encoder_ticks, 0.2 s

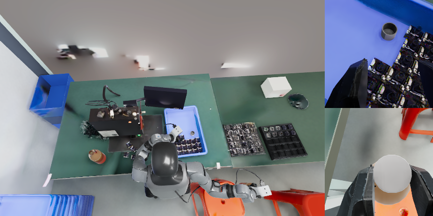R joints 18 -28 -102 2 0 76 37, -97 -524 100, 19 -69 -70, -98 -17 -9, 32. L joints -49 11 -34 -17 -58 76 21, 254 -114 106, 35 -71 -61, -86 -51 11, 49. Camera -112 22 1204, 47 -2 -88, -5 -100 -1
2248,1730,887,2075,2050,2916,2470,32,1494,2175,1660,1852,1388,2913,2291,49

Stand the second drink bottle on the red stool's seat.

2190,1784,802,2192,2000,2738,2347,0,1387,2099,1516,2088,1508,2782,2196,49
